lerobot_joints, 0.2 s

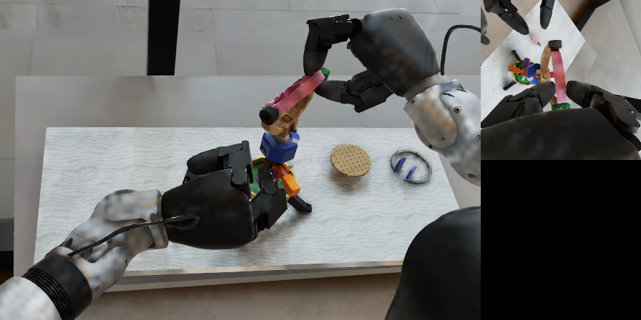R joints -85 -54 63 -21 22 43 -15, 343 11 316, 20 59 -78, 63 53 56, 11, tips -18 90 121, -16 109 113, -53 60 56. L joints -25 80 -43 -26 86 13 56, 277 85 243, 90 -42 -13, -42 -91 8, 29, tips 3 64 128, 2 100 131, 42 40 58. Camera -135 202 780, 61 -16 -78, -8 -99 14
{"right_j1.pos": -85.2, "right_j2.pos": -53.5, "right_j3.pos": 62.9, "right_j4.pos": -20.8, "right_j5.pos": 22.2, "right_j6.pos": 43.4, "right_j7.pos": -14.9, "right_grip.pos": 12, "right_thumb_x.pos": -18.1, "right_thumb_y.pos": 90.3, "right_thumb_z.pos": 121.1, "right_index_x.pos": -16.2, "right_index_y.pos": 109.1, "right_index_z.pos": 113.3, "right_middle_x.pos": -53.4, "right_middle_y.pos": 59.9, "right_middle_z.pos": 56.5, "left_j1.pos": -24.9, "left_j2.pos": 79.9, "left_j3.pos": -43.3, "left_j4.pos": -26.3, "left_j5.pos": 86.5, "left_j6.pos": 13.4, "left_j7.pos": 55.9, "left_grip.pos": 30, "left_thumb_x.pos": 2.5, "left_thumb_y.pos": 63.6, "left_thumb_z.pos": 127.7, "left_index_x.pos": 2.1, "left_index_y.pos": 99.5, "left_index_z.pos": 131.0, "left_middle_x.pos": 42.3, "left_middle_y.pos": 40.4, "left_middle_z.pos": 58.4}

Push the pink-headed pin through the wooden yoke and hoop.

{"right_j1.pos": -85.2, "right_j2.pos": -53.5, "right_j3.pos": 62.9, "right_j4.pos": -20.8, "right_j5.pos": 22.2, "right_j6.pos": 43.4, "right_j7.pos": -14.9, "right_grip.pos": 0, "right_thumb_x.pos": -18.1, "right_thumb_y.pos": 90.4, "right_thumb_z.pos": 121.1, "right_index_x.pos": -16.3, "right_index_y.pos": 109.4, "right_index_z.pos": 113.4, "right_middle_x.pos": -53.3, "right_middle_y.pos": 59.9, "right_middle_z.pos": 56.4, "left_j1.pos": -29.4, "left_j2.pos": 73.1, "left_j3.pos": -44.1, "left_j4.pos": -20.3, "left_j5.pos": 93.1, "left_j6.pos": 13.7, "left_j7.pos": 59.2, "left_grip.pos": 37, "left_thumb_x.pos": 2.5, "left_thumb_y.pos": 63.6, "left_thumb_z.pos": 127.7, "left_index_x.pos": 1.9, "left_index_y.pos": 98.6, "left_index_z.pos": 130.8, "left_middle_x.pos": 42.3, "left_middle_y.pos": 40.4, "left_middle_z.pos": 58.4}
